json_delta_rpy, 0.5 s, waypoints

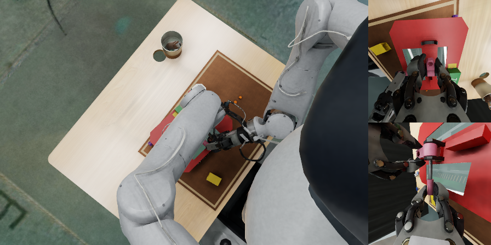R 219 -26 87, 53 68 -50, -6 -56 -82, 15. L 303 1 100, 5 26 -96, 98 -18 1, 20. Camera 224 105 1109, 10 -14 -98, -80 -60 0

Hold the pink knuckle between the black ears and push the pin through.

{"right": {"position": {"x": 8.9, "y": -1.8, "z": 1.0}, "rotation": {"roll": 0.0, "pitch": -0.2, "yaw": -0.3}, "grip": 0.00}, "left": {"position": {"x": 0.7, "y": 0.3, "z": 0.1}, "rotation": {"roll": -0.1, "pitch": 0.9, "yaw": -0.2}, "grip": 0.14}}
